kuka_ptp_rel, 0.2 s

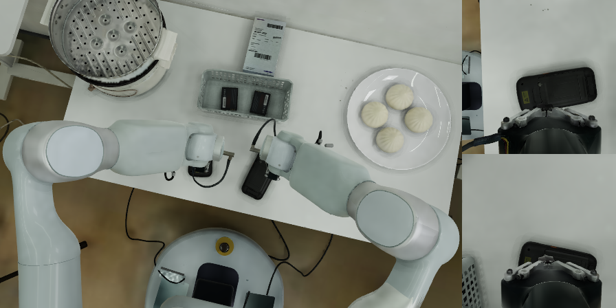R joints 39 79 -118 85 -101 31 19, 455 -90 36, 0 0 -100, -100 9 0, 0. L joints -40 -76 118 -90 105 -32 -18, 431 104 38, 0 0 -100, 100 1 0, 0. Camera 317 -4 1233, 12 3 -99, 22 -98 -1

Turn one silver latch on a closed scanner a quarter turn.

R: PTP_REL {A1 -0.27, A2 0.05, A3 -0.05, A4 -0.22, A5 -0.04, A6 -0.09, A7 -0.04}
L: PTP_REL {A1 0.49, A2 0.02, A3 0.12, A4 0.12, A5 0.11, A6 0.18, A7 0.32}
